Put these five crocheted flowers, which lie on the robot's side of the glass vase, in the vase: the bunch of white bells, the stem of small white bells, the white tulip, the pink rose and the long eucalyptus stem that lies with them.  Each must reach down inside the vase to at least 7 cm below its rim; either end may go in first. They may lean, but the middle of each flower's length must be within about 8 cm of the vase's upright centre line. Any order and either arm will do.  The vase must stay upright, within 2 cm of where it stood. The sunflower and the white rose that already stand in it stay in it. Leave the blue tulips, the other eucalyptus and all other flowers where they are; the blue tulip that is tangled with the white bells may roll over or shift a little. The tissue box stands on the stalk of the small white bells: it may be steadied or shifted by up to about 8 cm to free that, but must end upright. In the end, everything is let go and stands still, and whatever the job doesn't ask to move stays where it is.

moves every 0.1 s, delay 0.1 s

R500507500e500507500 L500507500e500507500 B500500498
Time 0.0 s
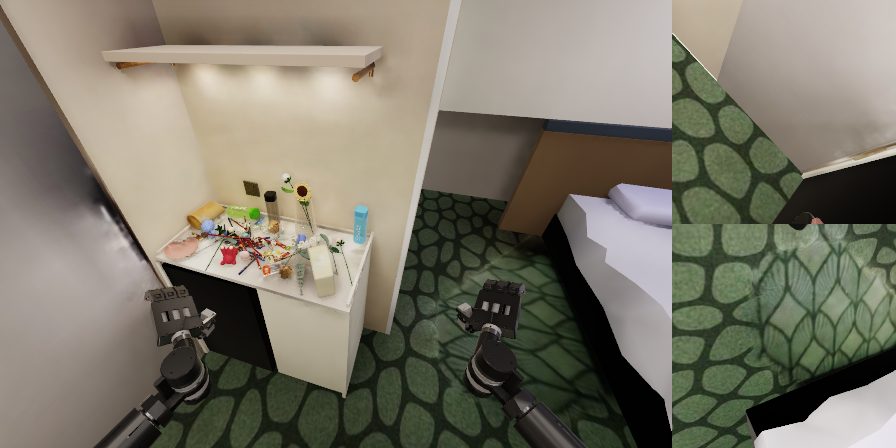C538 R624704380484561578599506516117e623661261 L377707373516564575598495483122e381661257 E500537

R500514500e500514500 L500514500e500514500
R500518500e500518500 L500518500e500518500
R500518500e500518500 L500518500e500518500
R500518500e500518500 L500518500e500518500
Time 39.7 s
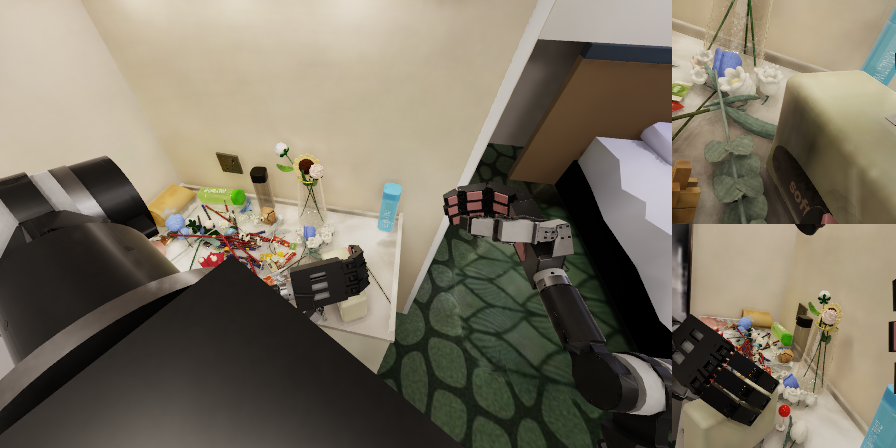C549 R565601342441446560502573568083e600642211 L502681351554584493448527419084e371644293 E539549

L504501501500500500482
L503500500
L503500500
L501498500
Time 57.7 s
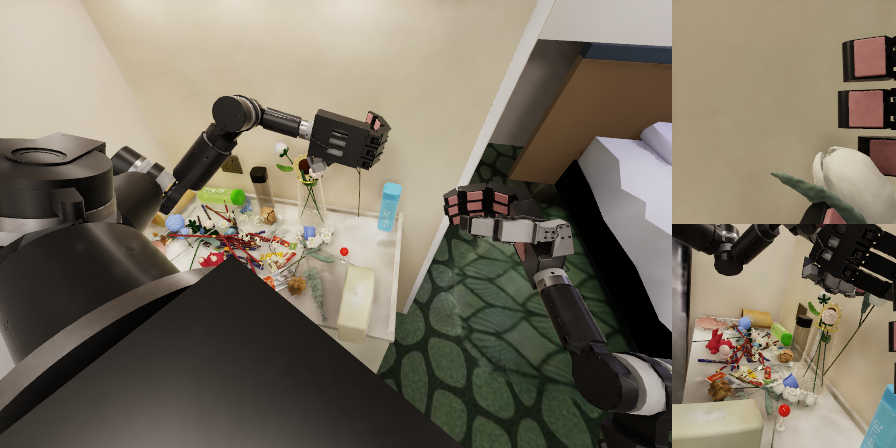C549 R565601342441446560502573568083e600642211 L515603426532590530410539479039e394613378 E539549

L471458519520501508500e487471514
L470460519518500508500e486472511
L473467516514499507500
L478473513511499505500
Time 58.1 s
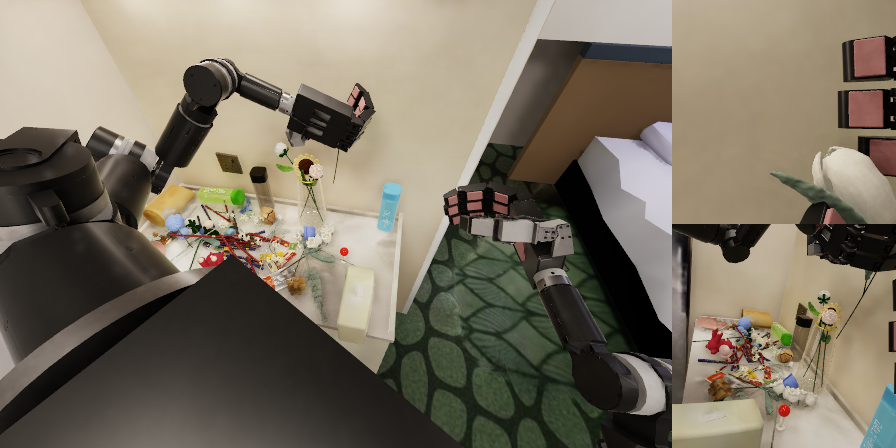C549 R565601342441446560502573568083e600642211 L503587433521582554406531489039e389602383 E539549

L485482509508499503500
L489489505505499501500
L494495502
hold
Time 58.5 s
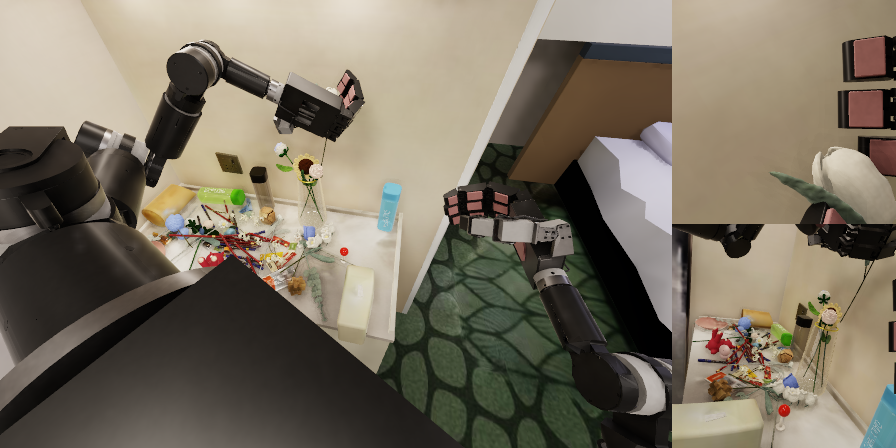C549 R565601342441446560502573568083e600642211 L497582436518577561405529491039e387599384 E539549

hold
hold
L498501500
L495502499
L491505497
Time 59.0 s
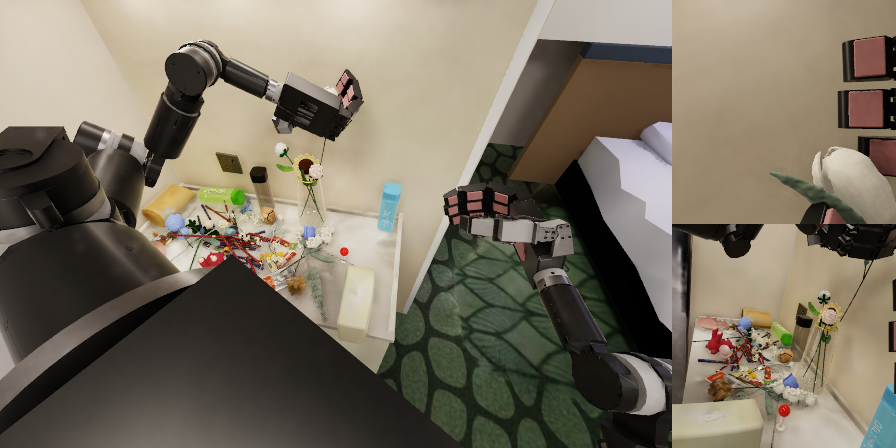C549 R565601342441446560502573568083e600642211 L497582435518577561405529491039e385599383 E539549

L488508497
L490512498
L493516498
L495518498
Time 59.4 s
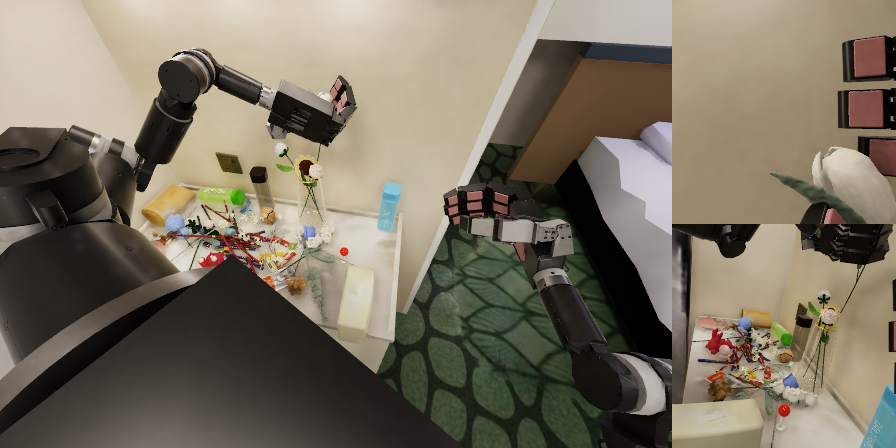C549 R565601342441446560502573568083e600642211 L493587434518577561405529491039e380601380 E539549

L496519499
L497521499499500501500
L497523499
L497526499499500502500
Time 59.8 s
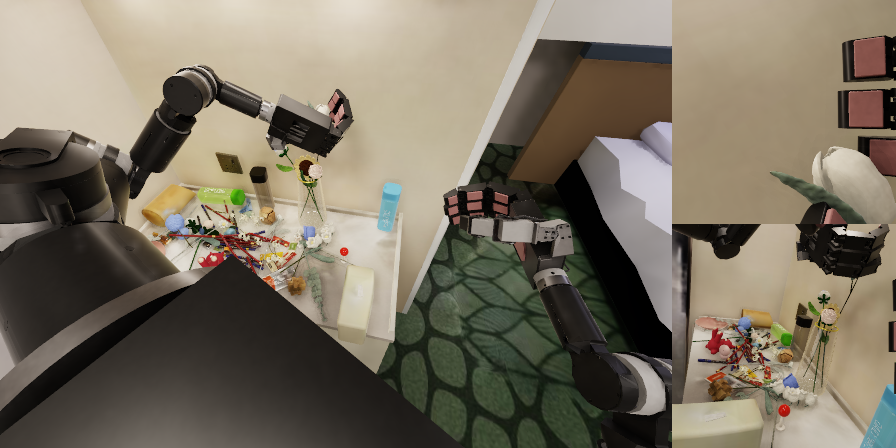C549 R565601342441446560502573568083e600642211 L491595434518578560405529491039e376604377 E539549

L497529498499500503500
L498529498499500503500
L497530499499500503500
L497530499499500503500
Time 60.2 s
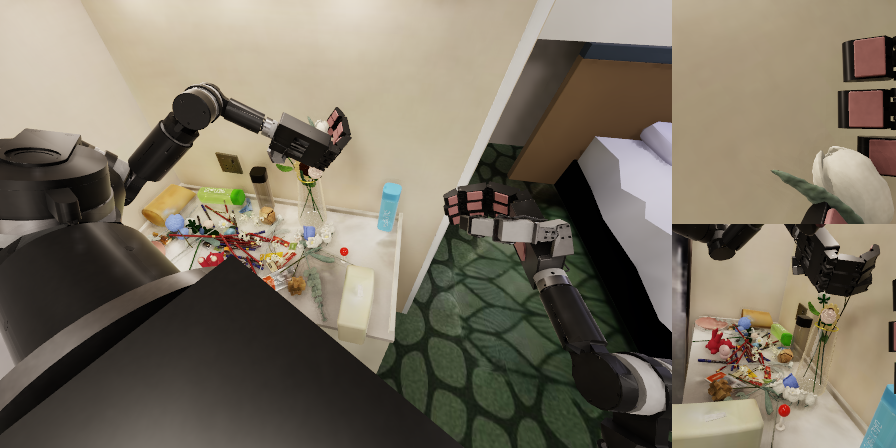C549 R565601342441446560502573568083e600642211 L490607433515579560404525491039e373606374 E539549

L497531498498500503500
L498530498498500503500
L498529499499500503500
L498528499499500503500
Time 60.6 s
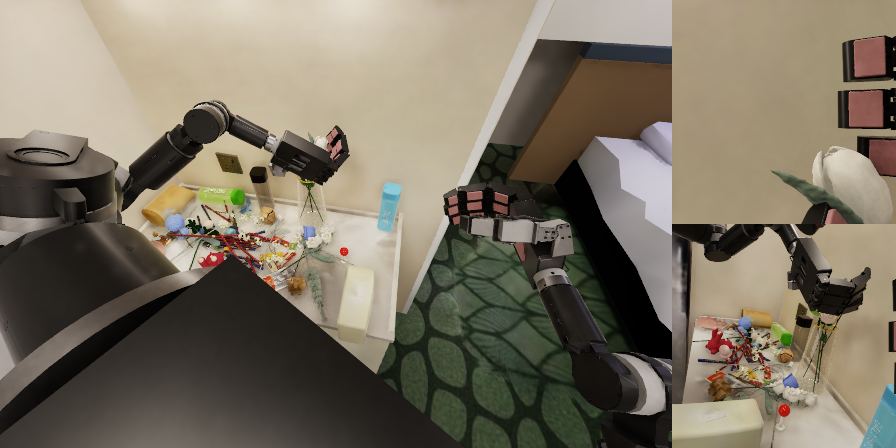C549 R565601342441446560502573568083e600642211 L489620433511580558403520491039e372609371 E539549

L497527498499500503500
L498520499
L499514499
L499507499
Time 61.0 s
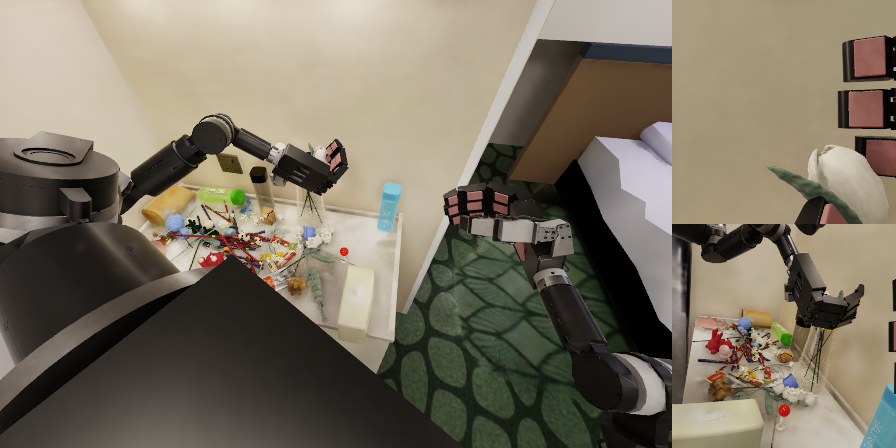C549 R565601342441446560502573568083e600642211 L489628432510581558402518491039e371610370 E539549

L499504500
L500502500
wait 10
L499501499499500501506
L499501499499500501506
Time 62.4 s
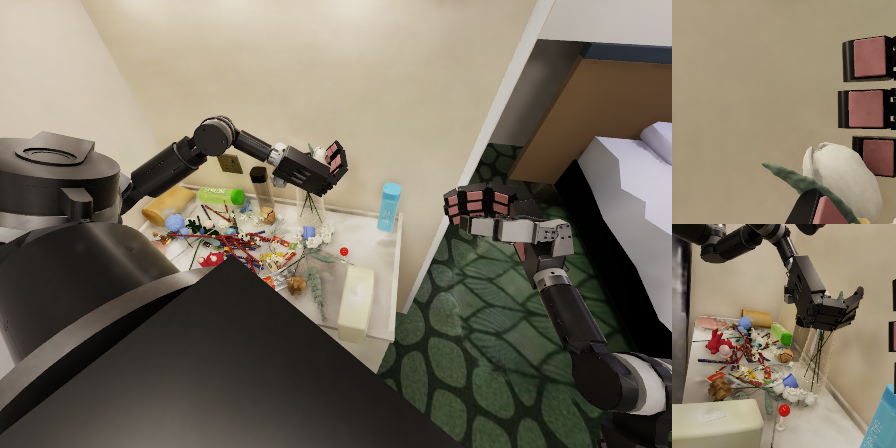C549 R565601342441446560502573568083e600642211 L489628432509581558402518491043e371610370 E539549

L500499500499499500514
L500498500500499500514
L500498500500500500517
L500498500500500500514
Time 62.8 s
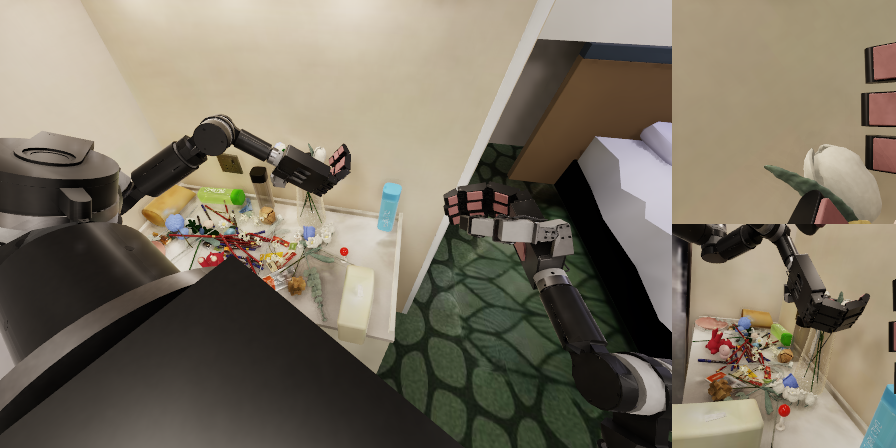C549 R565601342441446560502573568083e600642211 L489628432509582557402517490067e371610370 E539549

L500497500500500500511
L500498499500500500506
L499494496
L498490493
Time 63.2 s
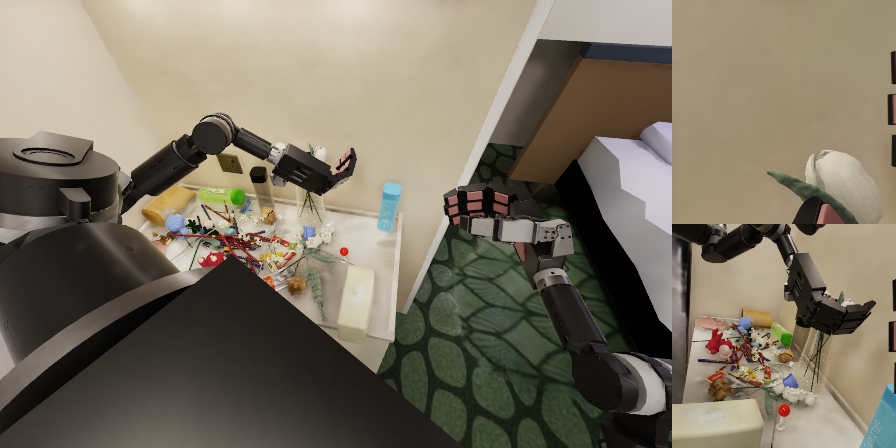C549 R565601342441446560502573568083e600642211 L489626431509582557402517490078e371610370 E539549

L498485489
L497481486
L497479486
L497478485
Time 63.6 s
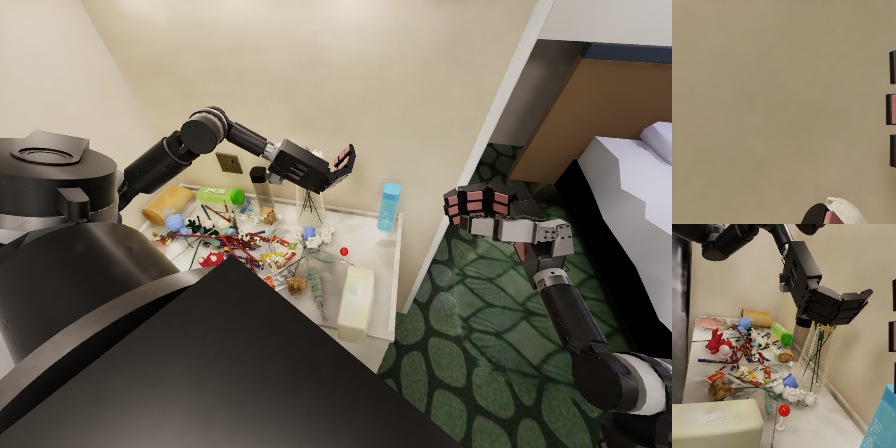C549 R565601342441446560502573568083e600642211 L487619426508582557402517490078e369607370 E539549

L498480486
L498482488
L498486491
L499491494
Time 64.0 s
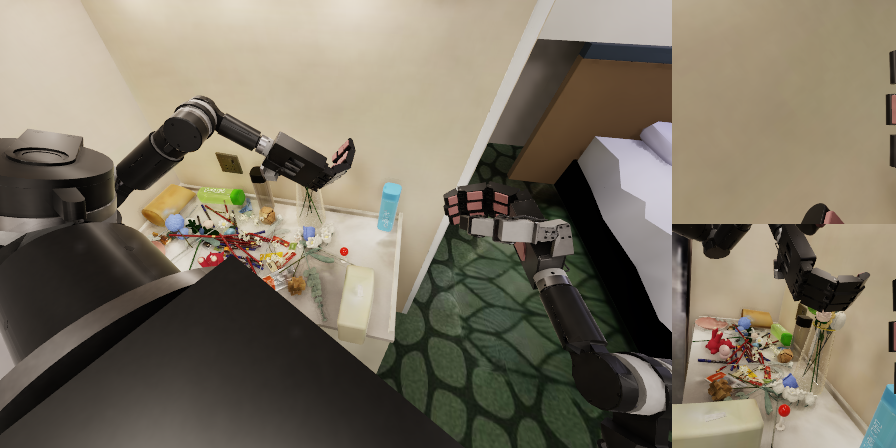C549 R565601342441446560502573568083e600642211 L487611420509582557402517490078e368605371 E539549

L500496497
hold
hold
hold
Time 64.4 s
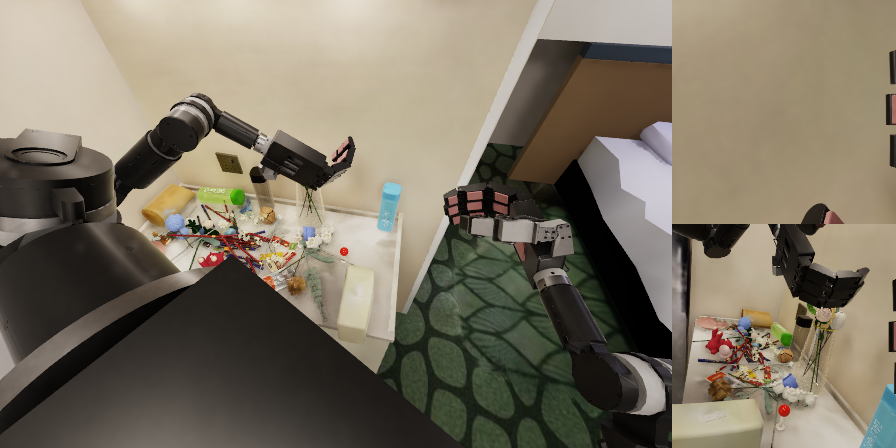C549 R565601342441446560502573568083e600642211 L487610420509581557402517490078e368605371 E539549

L500499494
L500499488
L502503482496499498500
L504507477493498496500
L507515476490496494500
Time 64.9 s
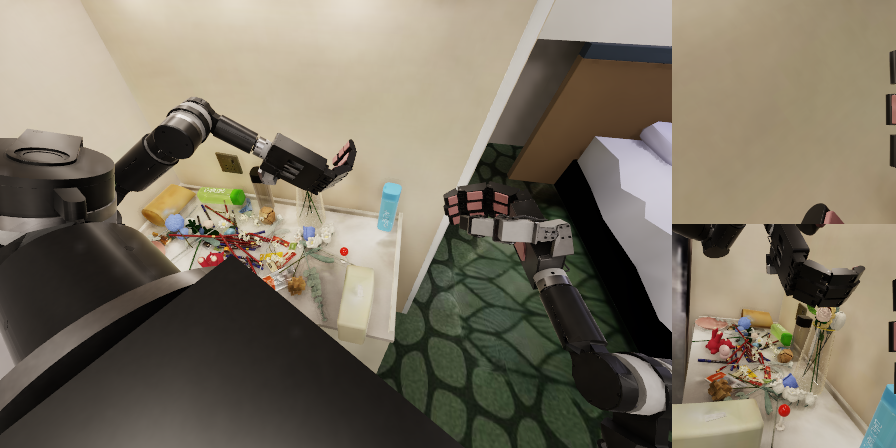C549 R565601342441446560502573568083e600642211 L488611412510584553403520487078e367606369 E539549

L510522476486494492500e499518487
L510529479483492491492e500523483
L510534481481491489492
L507537478481491489500
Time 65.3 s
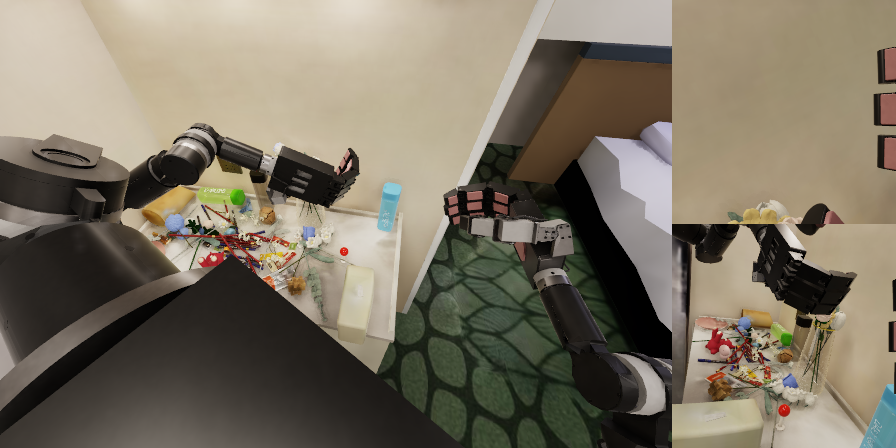C549 R565601342441446560502573568083e600642211 L492622403519593532409529469070e365613362 E539549

L503540474481491490500
L499541470482490490494
L496543467481489490494e491530453
L495544465481489490500e493532445
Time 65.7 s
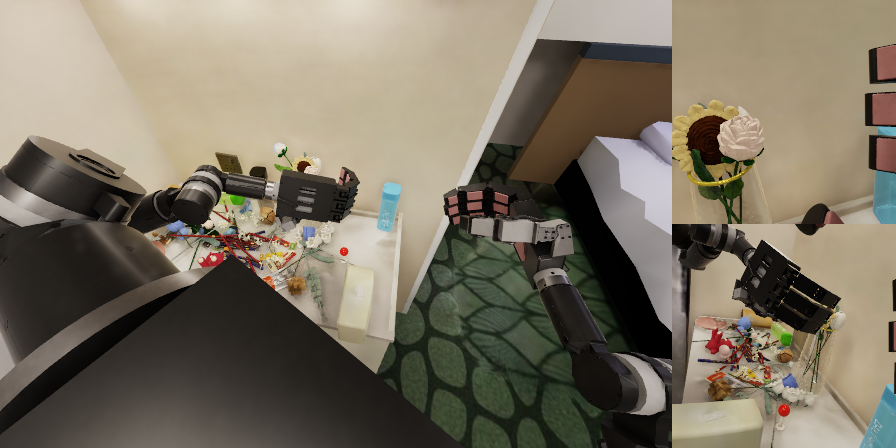C549 R565601342441446560502573568083e600642211 L493639391532594509422532447063e362623347 E539549

L495545465480489490500
L495544465481489490493
L495544465481489490493
L495545464480489489500
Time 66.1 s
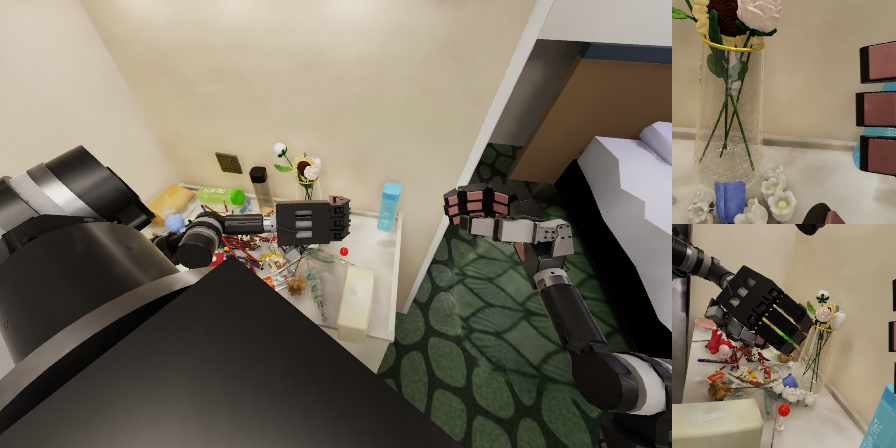C549 R565601342441446560502573568083e600642211 L491657377548587490438525426056e360633324 E539549

L495543465481489490500
L495543465481489490494
L495543465480488490494
L496537469483491492500
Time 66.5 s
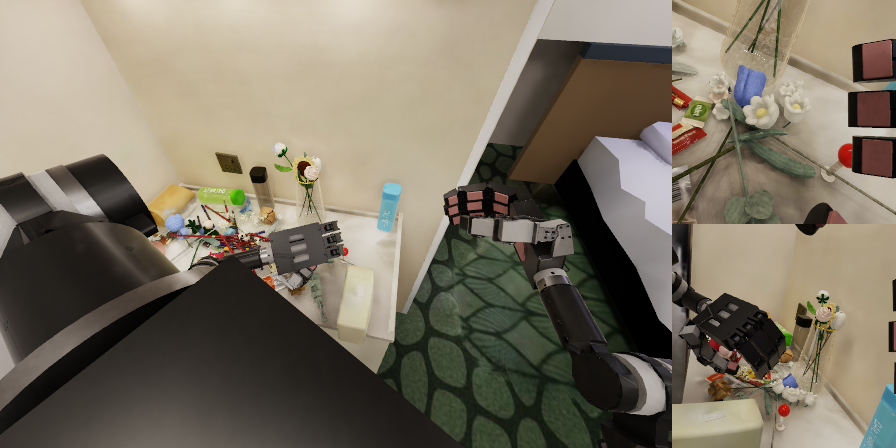C549 R565601342441446560502573568083e600642211 L489675362565572476456510411049e358636309 E539549

L497531473486492492500
L498522483491495495500
L499514488494497497500
L499506495498498499500
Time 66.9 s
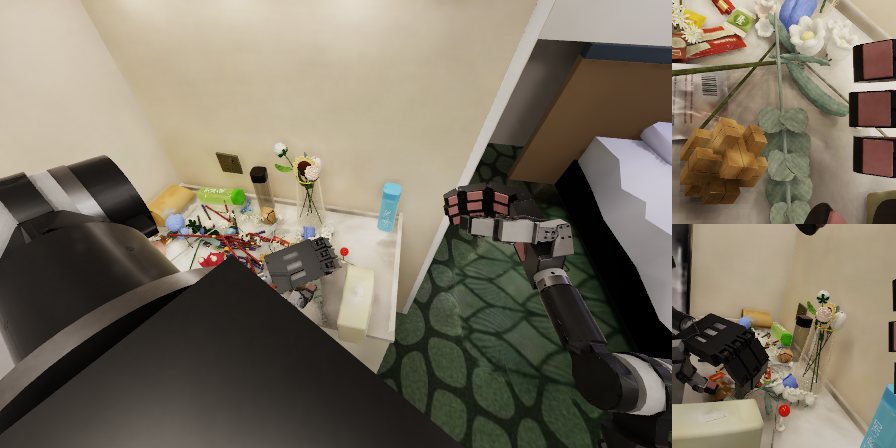C549 R565601342441446560502573568083e600642211 L489685354573562472464500407048e358636305 E539549

L500502498
hold
hold
hold
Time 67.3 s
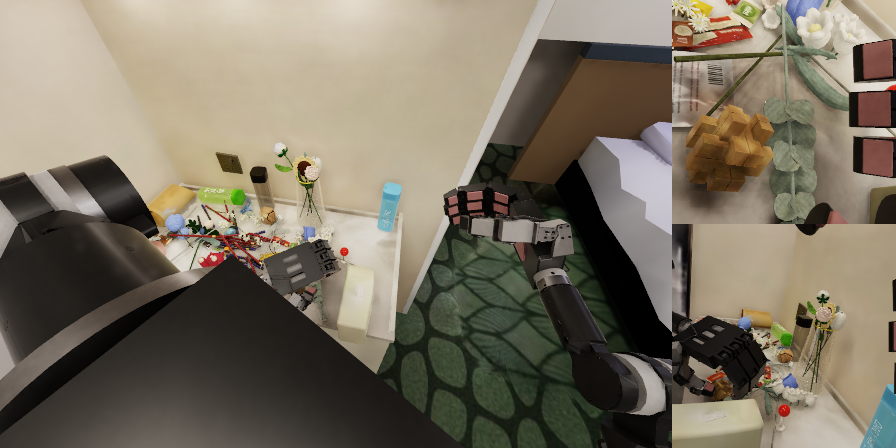C549 R565601342441446560502573568083e600642211 L489685354573562472465500406048e358636306 E539549

L498503504
L497506508
L495511514
L493514518
L494515514
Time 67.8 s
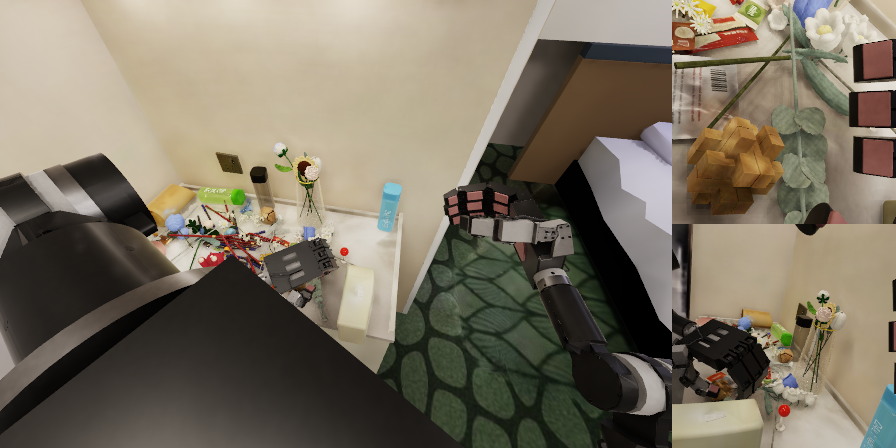C549 R565601342441446560502573568083e600642211 L486690359574562472465499406048e358636311 E539549

L496516509
L499517505
L500516502
L500513500
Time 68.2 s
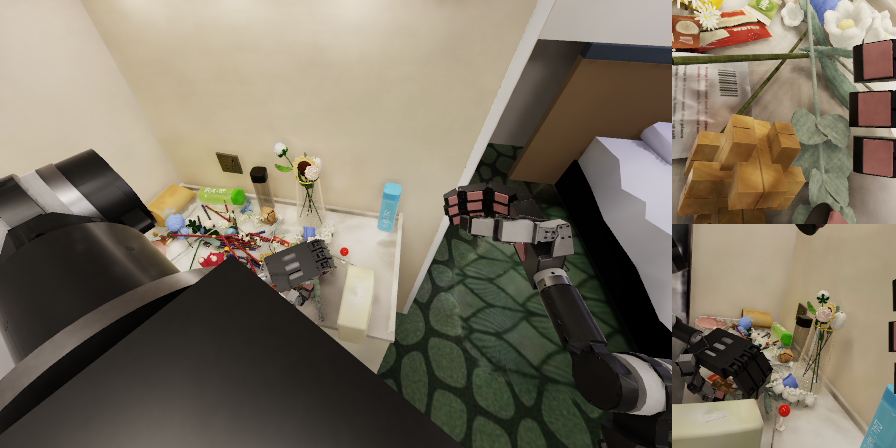C549 R565601342441446560502573568083e600642211 L485697362573562472465500406048e359636317 E539549

L500510499
L502506499499503500500
L503503498499506500500
L504502497501511501494
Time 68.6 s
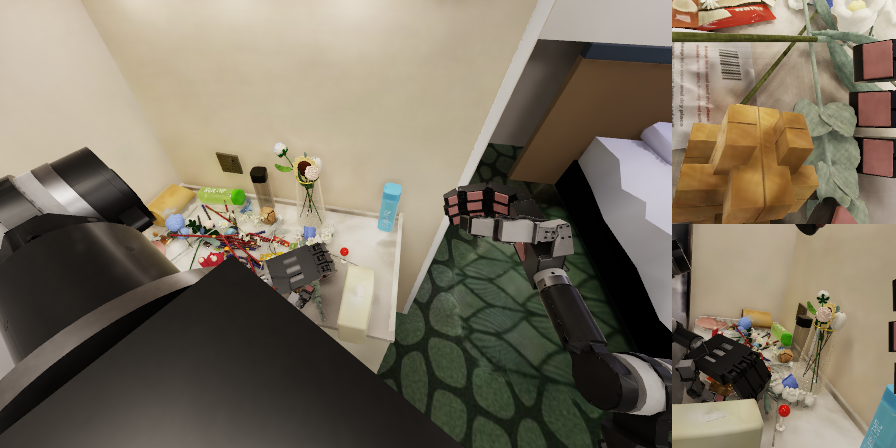C549 R565601342441446560502573568083e600642211 L486699361572561468461499408048e360635323 E539549

L506501495501516501494
L507501496501517500500
L508501497501517500500
L508501497501517501500e509494527
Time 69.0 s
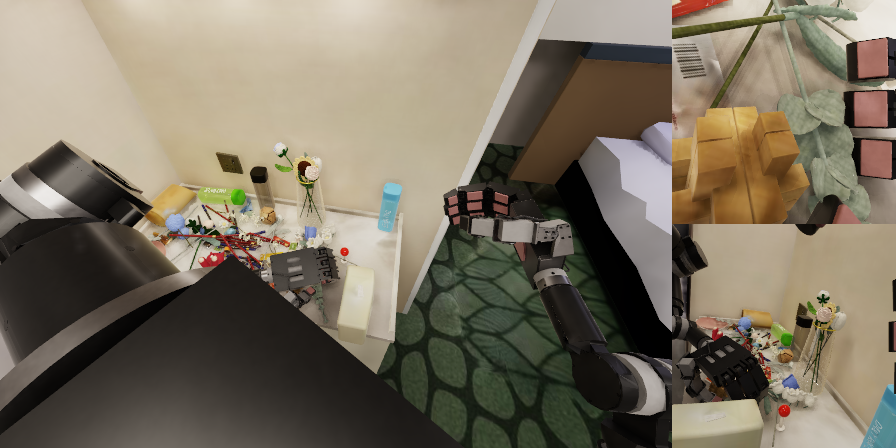C549 R565601342441446560502573568083e600642211 L489700358562561451439498421042e361632337 E539549

L507501497502517501500e509501511
L504501498502511500500
L503501500502507500500
L501501500500504500500
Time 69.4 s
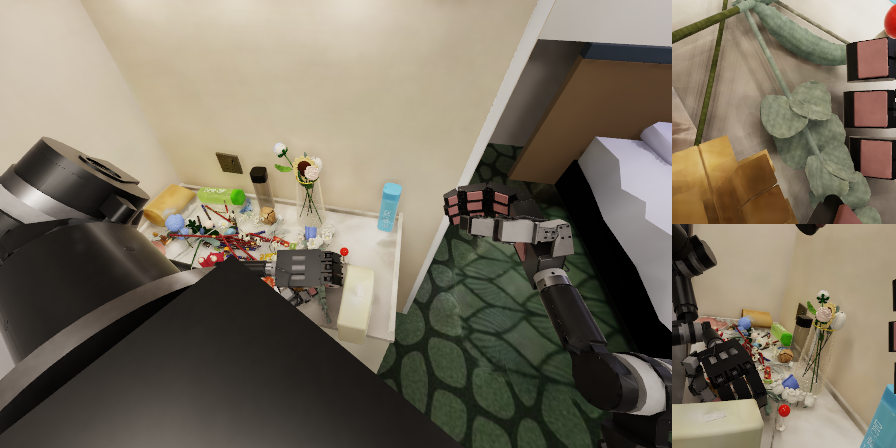C549 R565601342441446560502573568083e600642211 L492700356552562441425499434042e364631343 E539549

L500500501
hold
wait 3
L500499500501499500507
L499498500502498500507
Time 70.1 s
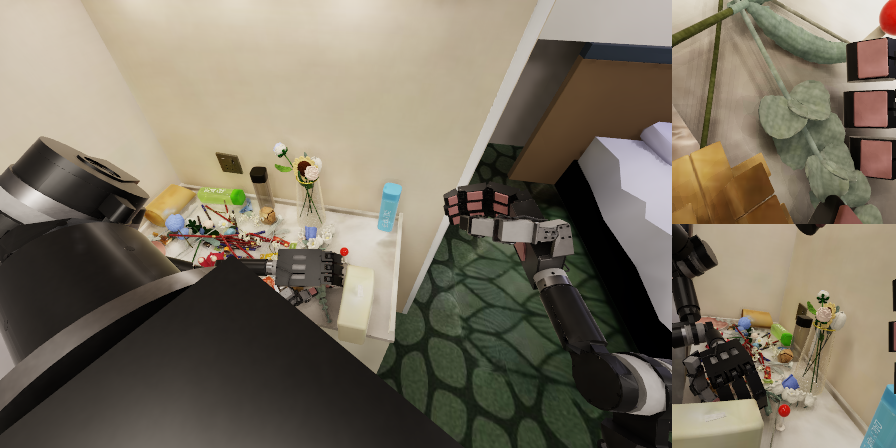C549 R565601342441446560502573568083e600642211 L492700357552562441425500434047e364631342 E539549

L498496500502496500500
L497494500503494500500e491506473
L495496499505492500508e490508466
L492499500506491500508
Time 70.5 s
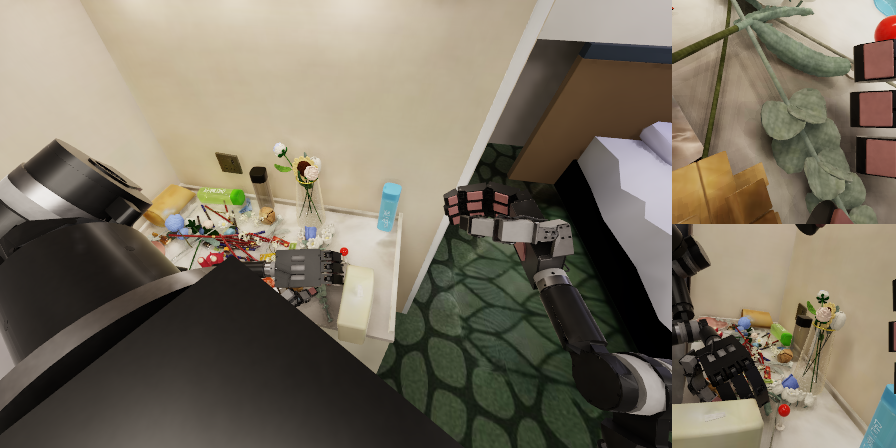C549 R565601342441446560502573568083e600642211 L490698357556566451431504428054e361633334 E539549

L494502498504493499500
L495505498502495499500
L497505499
L500504499
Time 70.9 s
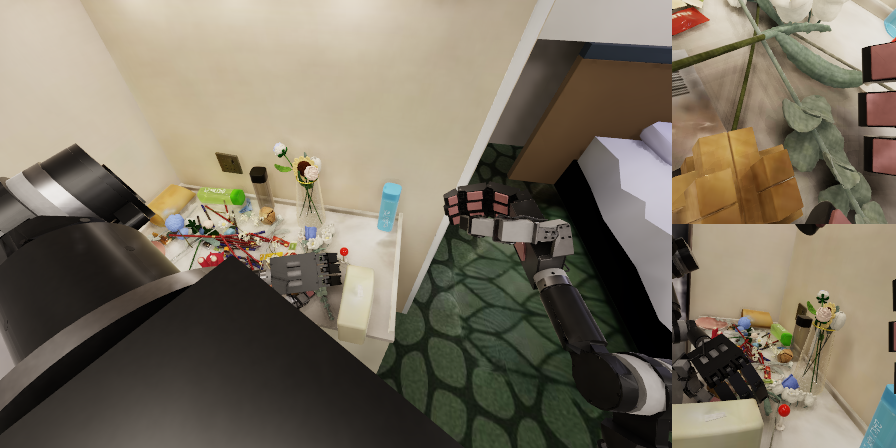C549 R565601342441446560502573568083e600642211 L488699357561568458437508423055e360635326 E539549

L500502500
hold
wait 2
L500500500498500500500
L501500500496501500500
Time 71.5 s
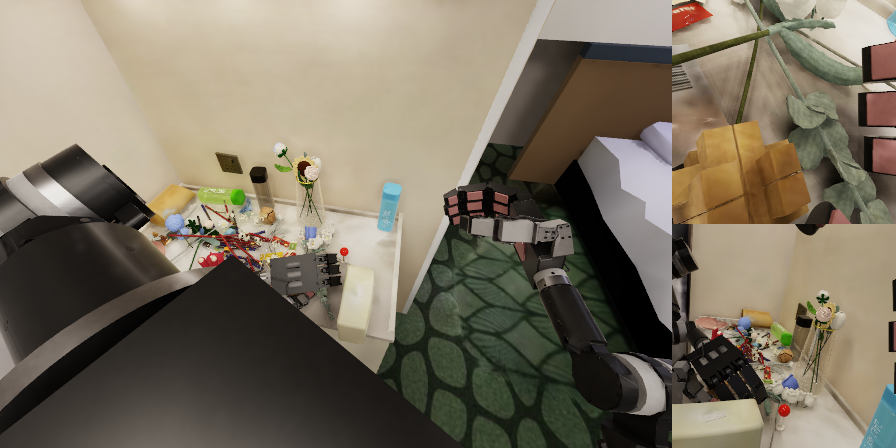C549 R565601342441446560502573568083e600642211 L488700357561567457437507422055e360635327 E539549

L502500502493502499500
L502500504490502498500
L503500505493502499492
L505500505496502499492
